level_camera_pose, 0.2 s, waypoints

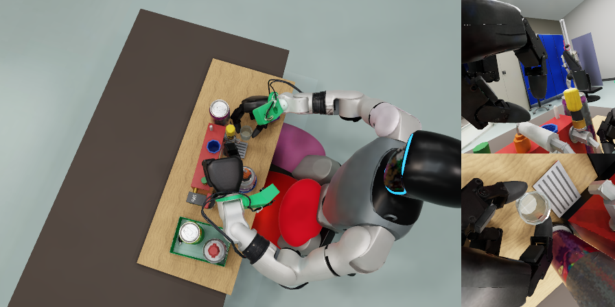R 45 1061 347, -21 71 -67, -95 0 30, 35, tips 3 64 133, 0 109 127, -42 41 60. L -19 902 223, -29 78 55, -21 51 -83, 20, tips 5 -71 129, 2 -99 124, -42 -41 59. Camera 1110, 0 97 26, 100 0 0
R511765337479571433405500530035t500500500i500500500m500500500 L495726306471578555479551417020t500500500i500500500m500500500

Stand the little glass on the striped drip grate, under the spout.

R513759334466571439413499549000 L495726306471578555478551417026t500499500i500501500
